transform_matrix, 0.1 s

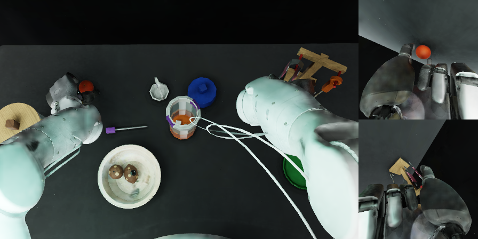R 526 -268 149, 42 2 -91, 28 95 15, 60, tips -60 -56 201, -57 -128 201, -26 -72 102, -8 -80 92, 10 -87 83. L 581 291 22, 32 -18 -93, 48 88 0, 57, tips -51 64 196, -50 131 196, -23 77 100, -6 82 91, 13 89 80. Camera 243 18 951, 24 -1 -97, -3 -100 0
right matrix: -0.861 0.283 0.422 0.526 0.320 0.947 0.017 -0.268 -0.395 0.150 -0.906 0.149; gripper: 0.060; thumb: -0.060 -0.056 0.201; index: -0.057 -0.128 0.201; middle: -0.026 -0.072 0.102; ring: -0.008 -0.080 0.092; little: 0.010 -0.087 0.083
left matrix: -0.814 0.482 0.324 0.581 0.448 0.876 -0.177 0.291 -0.369 0.002 -0.929 0.022; gripper: 0.057; thumb: -0.051 0.064 0.196; index: -0.050 0.131 0.196; middle: -0.023 0.077 0.100; ring: -0.006 0.082 0.091; little: 0.013 0.089 0.080

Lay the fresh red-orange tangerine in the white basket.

right matrix: -0.862 0.281 0.422 0.526 0.318 0.948 0.017 -0.268 -0.395 0.149 -0.906 0.149; gripper: 0.062
left matrix: -0.815 0.482 0.323 0.581 0.447 0.876 -0.179 0.290 -0.369 -0.002 -0.929 0.022; gripper: 0.060; thumb: -0.051 0.065 0.196
